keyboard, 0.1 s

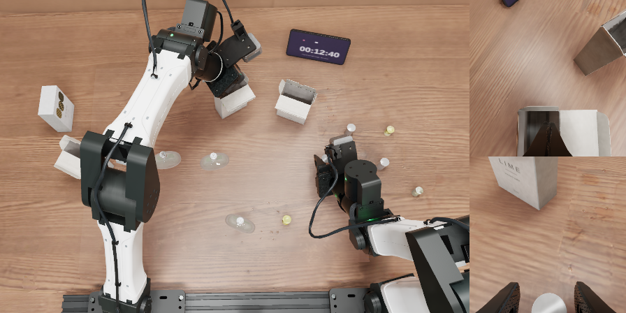R 196 870 292, -23 56 80, 96 1 27, 38. L -3 771 442, 53 82 23, 50 -8 -87, 0. Camera 905, -1 95 32, 100 1 0

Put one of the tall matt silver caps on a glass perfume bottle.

R> r1 x5
